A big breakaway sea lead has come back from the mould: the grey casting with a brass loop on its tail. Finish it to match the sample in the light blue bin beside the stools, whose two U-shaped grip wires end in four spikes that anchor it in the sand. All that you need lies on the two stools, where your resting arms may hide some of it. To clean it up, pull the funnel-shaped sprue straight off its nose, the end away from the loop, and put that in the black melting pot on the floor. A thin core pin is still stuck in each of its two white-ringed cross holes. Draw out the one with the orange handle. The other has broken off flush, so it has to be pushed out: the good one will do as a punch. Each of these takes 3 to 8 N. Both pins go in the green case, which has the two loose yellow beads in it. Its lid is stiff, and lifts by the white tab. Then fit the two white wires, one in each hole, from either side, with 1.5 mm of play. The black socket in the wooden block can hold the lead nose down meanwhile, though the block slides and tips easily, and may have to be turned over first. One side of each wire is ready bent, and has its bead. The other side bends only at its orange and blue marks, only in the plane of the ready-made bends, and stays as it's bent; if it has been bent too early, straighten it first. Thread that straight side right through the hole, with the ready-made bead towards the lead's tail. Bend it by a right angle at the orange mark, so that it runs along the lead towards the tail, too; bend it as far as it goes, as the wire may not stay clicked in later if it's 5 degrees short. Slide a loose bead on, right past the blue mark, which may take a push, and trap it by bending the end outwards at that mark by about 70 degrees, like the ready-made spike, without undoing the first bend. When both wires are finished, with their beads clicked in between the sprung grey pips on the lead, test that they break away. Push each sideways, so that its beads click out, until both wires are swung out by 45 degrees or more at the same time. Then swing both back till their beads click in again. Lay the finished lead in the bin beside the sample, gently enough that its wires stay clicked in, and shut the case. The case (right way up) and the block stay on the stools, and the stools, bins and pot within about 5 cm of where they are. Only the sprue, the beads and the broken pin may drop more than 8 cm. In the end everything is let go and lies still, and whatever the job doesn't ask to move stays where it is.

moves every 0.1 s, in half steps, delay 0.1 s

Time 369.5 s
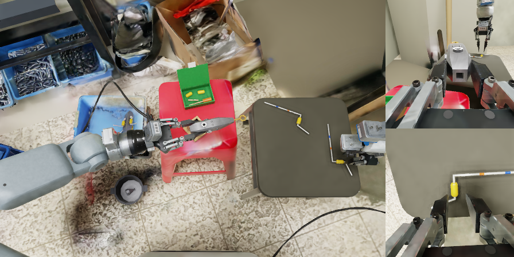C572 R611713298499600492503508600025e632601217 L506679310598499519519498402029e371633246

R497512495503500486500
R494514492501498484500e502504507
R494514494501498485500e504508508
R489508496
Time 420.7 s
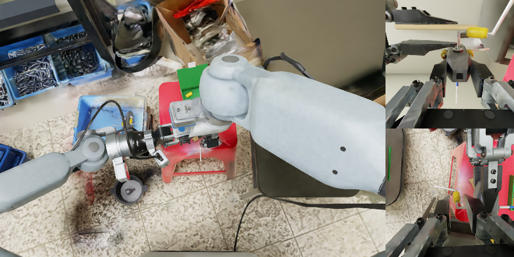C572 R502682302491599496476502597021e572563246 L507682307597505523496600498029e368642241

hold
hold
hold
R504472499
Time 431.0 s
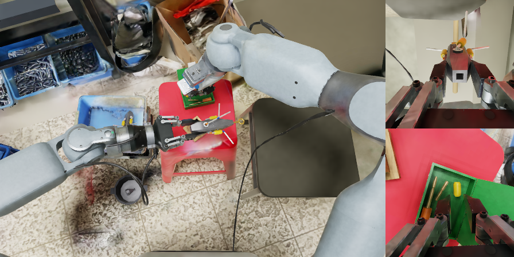C572 R494712352477597510443478579019e578603286 L506685309594523526473501596029e368637239

R492498497
R494498498
R494498498
R494498498
R494498498
R495498496
R495498496
R495500496
R494500498
R495500496
R497498497
R496498499
R492506499
R490516499
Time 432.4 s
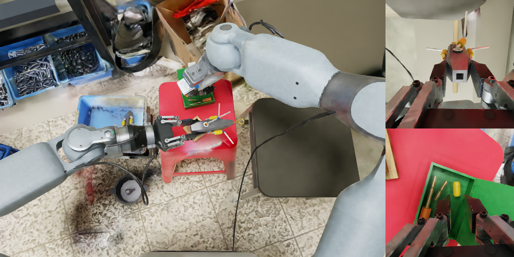C572 R494713352477597510443478579019e579604287 L506685309594523526473501596029e368637239

R490522499
R491522501500502500500
R493512502500502500481e504518508
R496504499500500500481e507514504
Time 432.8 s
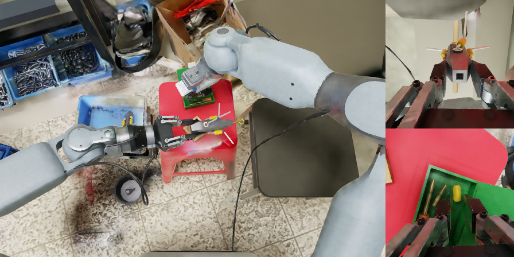C572 R492716352477597510443478579015e578606288 L506685309594523526473501596029e368637239

R494498498499500502489
R496498499500500500490
R496500499500500500490
R497500497499500502490
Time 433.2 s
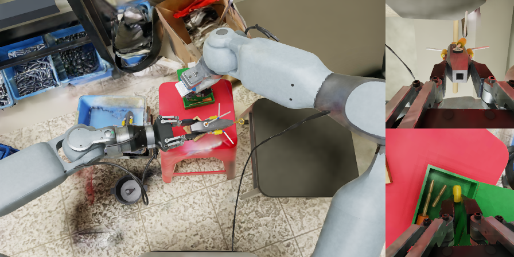C572 R492717352477597510444478580010e579607288 L506685309594523526473501596029e368637239

R506472496
R513446492
R533424490493500502490
R550422483486500504490
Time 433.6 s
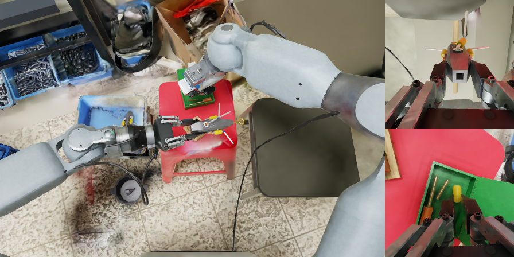C572 R495711351477597508444480580010e582605286 L506685309594523526473501596029e368637239

R568424487482500504490e557500475
R572424486479500506490e556506478
R571426488478502508490
R573428489479502506490
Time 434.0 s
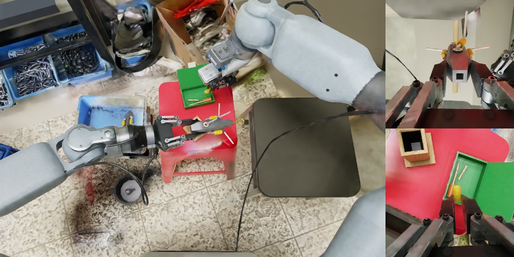C572 R509697346474596493444491582010e591604281 L506685309594523526473501596029e368637239

R572428486482502504490
R570432479484502505490
R554456463488502504490
R536478455494502504490
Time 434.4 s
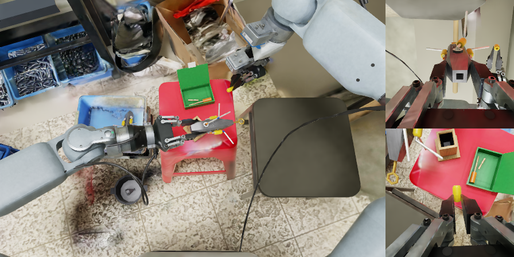C572 R524685341471594480445501583010e598603277 L506685309594523526473501596029e368637239

R518494458e518474470
R509500461e509470473
R508504465
R505504466
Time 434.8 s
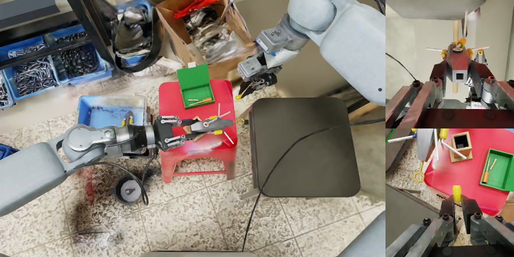C572 R528683334470593479445502584010e603599271 L506685309594523526473501596029e368637239

R505504472
R502500482e496478488
R496498486e486472491
R494498487
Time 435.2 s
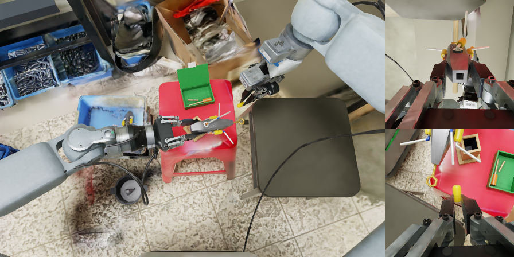C572 R529684329470593478446502584010e605597268 L506685309594523526473501596029e368637239

R491498489
R489496490
R486494491e482480496
R484494491e480474496
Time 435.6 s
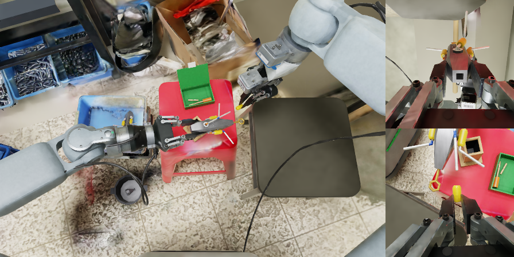C572 R528684327470593478446502584010e604595266 L506685309594523526473501596029e368637239

R494496494
R497498497
hold
R496498499
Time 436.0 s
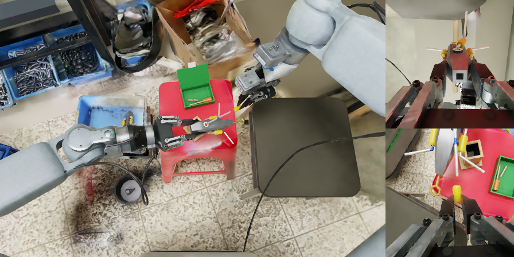C572 R527684326470593479446502584010e602592266 L506685309594523526473501596029e368637239

hold
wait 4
R496498499501500498490
R492496497504500495490
R491496497
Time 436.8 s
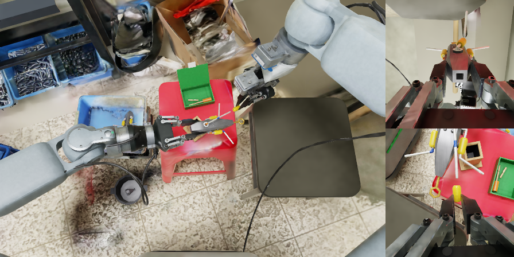C572 R526683326471593479445502584010e602591266 L506685309594523526473501596029e368637239

R491498495
R493500496e484482497
R491498495e481480494
R494496494
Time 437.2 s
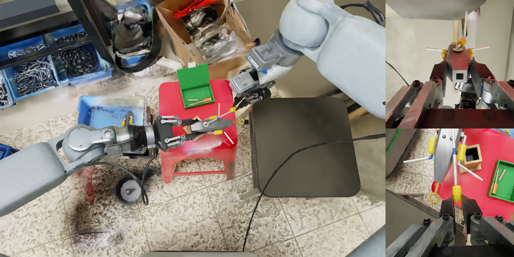C572 R524683325472594480445501584010e600589265 L506685309594523526473501596029e368637239

R488496492
R488496492
R493498496
R496498499e492492497
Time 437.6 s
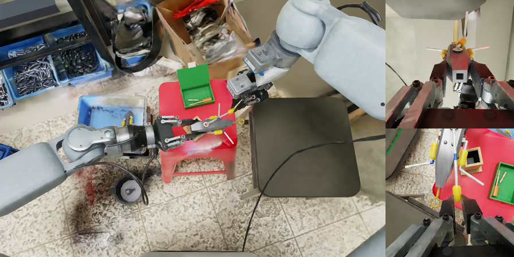C572 R523683324472594480445502584010e598587264 L506685309594523526473501596029e368637239

Re492492497
hold
hold
hold
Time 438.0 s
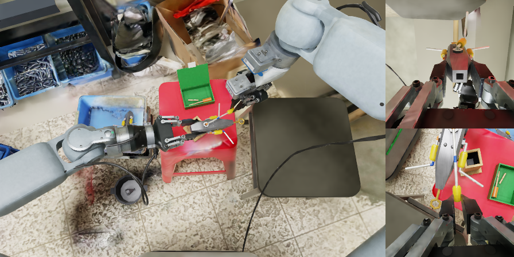C572 R522682324472594480445502584010e598586264 L506685309594523526473501596029e368637239

hold
R491498495504500506490
R482496490507500511490
R484496480503510505490
R485496476498522499490
R486494472495528496490
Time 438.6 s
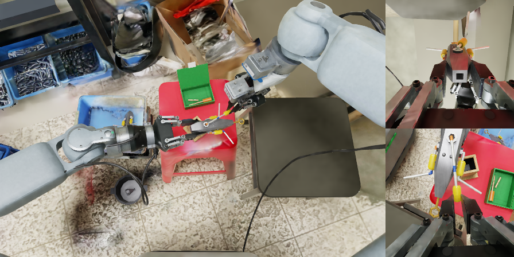C572 R519681322468593485450497587010e600585261 L506685309594523527473501596029e368637239

R485494468493532496490
R485492468495530496490
R487494470495526496490
R484496478497516497490
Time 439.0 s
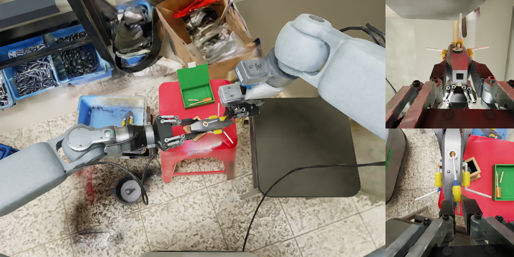C572 R517680317467594488471502596010e601582256 L505685309594523527472501596029e368637239

R482496485
R484496492
R485496495e503504505
R485496495e503506505
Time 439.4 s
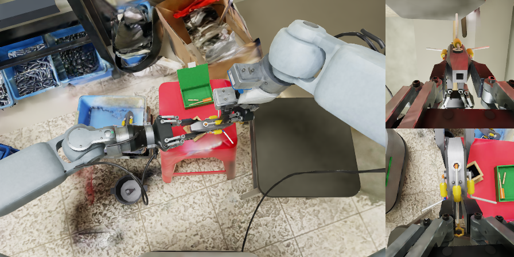C572 R515679315468594489476503597010e600580254 L505685309594523527472501596029e368637239

R483498494
R485498495
R485498495
R489498496
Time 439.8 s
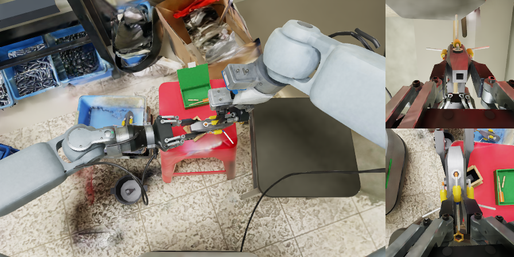C572 R512679315468594489476503597010e600580255 L505685309594523527473501596029e368637239

R494500498
hold
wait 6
R501500498500502500514
R501500498500502500510
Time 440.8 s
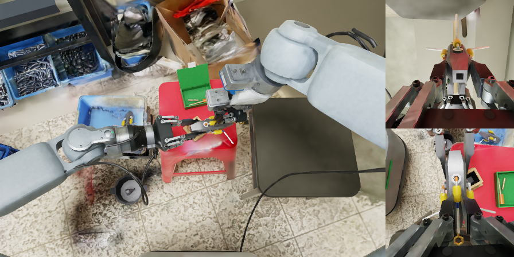C572 R511679314468594489476503597011e599580255 L505685309594523527473501596029e368637239

R501500498500500500508
hold
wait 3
R504498501497500516500
R506498502494500532500
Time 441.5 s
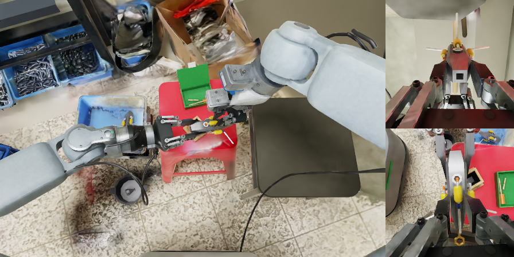C572 R511678314464593489475502597019e602583255 L505685309594523527473501596029e368637239

R512504502490502537500
R510506501489500534500
R510504501491500535500
R511504504490502537500e559576499
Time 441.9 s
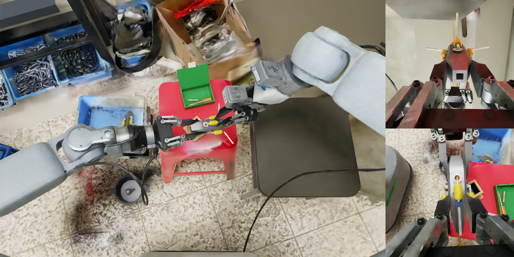C572 R512678314444581484474502597019e613592254 L505685309594523527473501596029e368637239

R511504504490502537500e555578499
R509504505490500537500
R508504503490500537500
R511508504491502535500
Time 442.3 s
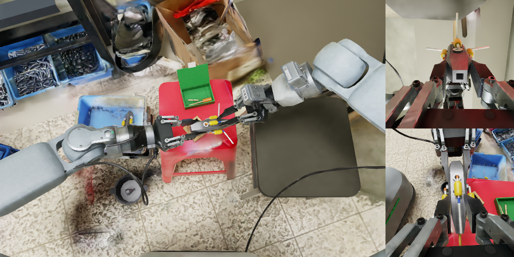C572 R514677315424562479474501597019e622606254 L505685309594523527473501596029e368637239

R511508504491502535500
R511508506491500535500
R511510506491500535500e515566511
R511512506491502535500e513568513
